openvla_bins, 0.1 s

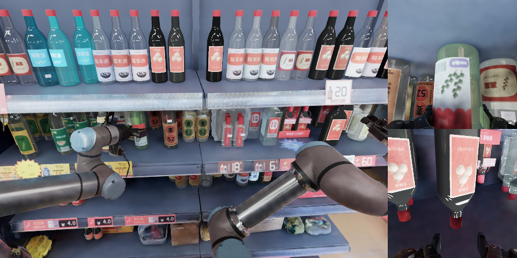R 708 -44 859, -54 -68 50, -82 27 -51, 54. L -243 -1 957, 39 -13 91, -91 -19 36, 66. Camera 538, 0 -89 -46

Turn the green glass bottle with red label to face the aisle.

128 128 128 128 128 128 156 125 129 121 129 127 127 239
